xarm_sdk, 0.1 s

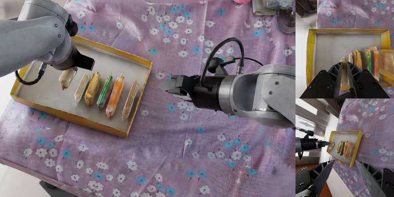R 404 -91 179, 34 66 -67, -1 -71 -71, 53. L 502 141 108, 23 -4 -97, -33 -94 -4, 10. Camera 101 -4 859, 39 -5 -92, -3 -100 4
right.set_servo_cartesian([404.3, -91.0, 178.6, -133.2, -13.6, -14.7])
right.set_gripper_position(548)
left.set_servo_cartesian([501.9, 141.2, 108.0, -177.8, -13.6, -20.0])
left.set_gripper_position(104)

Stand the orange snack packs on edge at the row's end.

right.set_servo_cartesian([404.3, -91.2, 178.4, -133.2, -13.5, -14.7])
right.set_gripper_position(559)
left.set_servo_cartesian([504.1, 144.1, 105.9, -177.1, -13.6, -20.1])
left.set_gripper_position(78)
